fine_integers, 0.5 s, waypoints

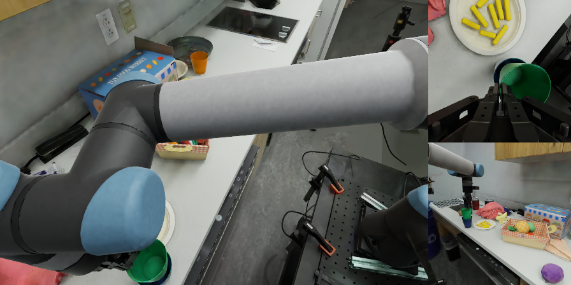R 530 403 158, -14 -10 -99, -75 -64 17, 3. Camera 335 411 631, 30 -56 -77, -88 -48 0
52974,40317,15794,27107,-12586,-1197,349

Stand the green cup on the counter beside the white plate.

54534,32379,19161,27170,-12616,-1118,0
